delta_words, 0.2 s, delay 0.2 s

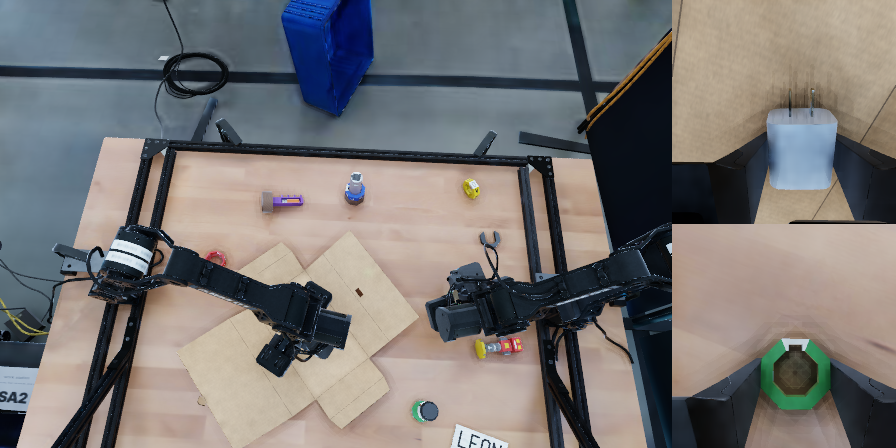R 275 980 233, -13 91 40, 95 0 31, 44. L -72 976 155, -1 100 0, -53 -1 -85, 39. Camera 992, 1 92 38, 100 -1 0

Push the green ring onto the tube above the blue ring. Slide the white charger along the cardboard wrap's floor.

R left 24 up 31 away 27 tipaway 3 ccw 10 tipleft 1 close 44 L right 21 up 15 away 14 cw 10 close 39
